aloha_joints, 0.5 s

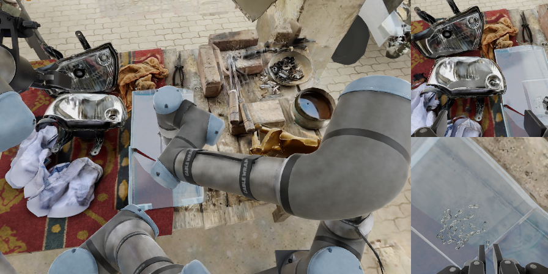R joints -31 -110 -109 -51 90 99, 398 98 57, 1 0 -100, -64 -77 -1, 13. L joints -45 -54 -110 -85 70 42, 377 363 429, 49 0 -87, -2 -100 -1, 88. Camera -38 17 923, 50 -2 -87, -1 -100 2
[-0.790, -0.935, -1.915, -1.483, 1.222, 0.733, 1.00, -0.537, -1.917, -1.907, -0.885, 1.565, 1.725, 0.14]

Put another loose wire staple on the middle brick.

[-0.790, -0.935, -1.915, -1.483, 1.222, 0.733, 1.00, -0.537, -1.952, -1.926, -0.835, 1.563, 1.726, 0.14]
